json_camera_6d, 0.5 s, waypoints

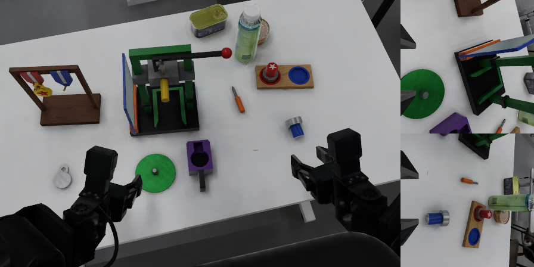R 227 51 829, -25 -41 88, 94 -30 13, 52. L -165 96 848, 17 -33 93, 97 24 -9, 53. Camera 900, 0 -39 -92
{"right": {"position": [0.227, 0.051, 0.829], "rotation": [-0.214, -0.862, -0.459, 0.945, -0.302, 0.126], "gripper": 0.052}, "left": {"position": [-0.165, 0.096, 0.848], "rotation": [0.191, -0.912, -0.363, 0.967, 0.239, -0.092], "gripper": 0.053}}

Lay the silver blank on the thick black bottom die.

{"right": {"position": [0.226, 0.051, 0.829], "rotation": [-0.215, -0.862, -0.459, 0.945, -0.302, 0.126], "gripper": 0.052}, "left": {"position": [-0.283, 0.087, 0.866], "rotation": [0.359, -0.893, -0.271, 0.898, 0.410, -0.162], "gripper": 0.060}}
